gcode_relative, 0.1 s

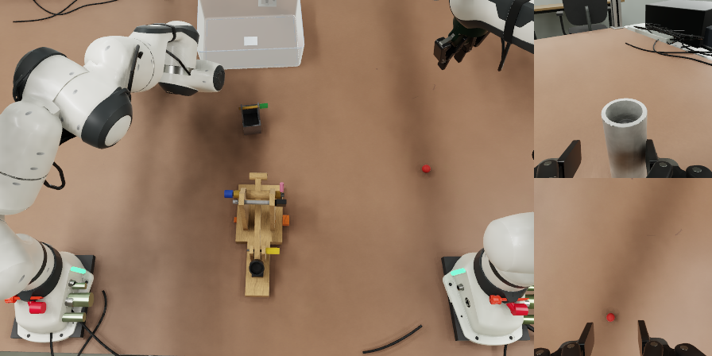R 445 -432 332, 0 -1 -100, 44 -90 1, 44. L 658 417 56, 41 82 -40, 89 -46 -2, 60. Camera -239 -15 1154, 42 1 -91, 0 -100 -1

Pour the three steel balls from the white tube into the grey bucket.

T1 G91 G1 X0.0 Y0.0 Z0.0 A0.0 B0.0 C0.0 S44.3
T2 G91 G1 X0.0 Y0.0 Z0.0 A0.0 B0.0 C0.0 S59.9
